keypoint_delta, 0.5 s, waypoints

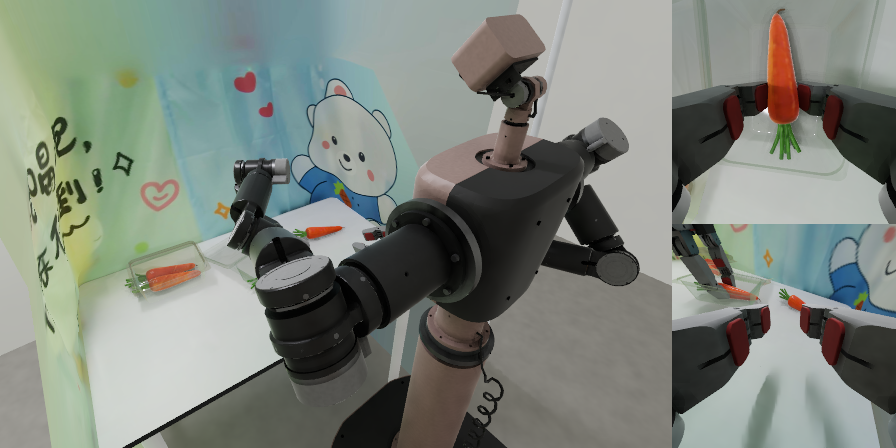R 80 695 916, -76 36 53, 52 -14 84, 51. L -207 779 868, 4 97 25, 81 12 -57, 31. Camera 795, 0 56 83, 100 0 0

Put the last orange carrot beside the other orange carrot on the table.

R500500500502500504498501496 L500500500504501497497500503
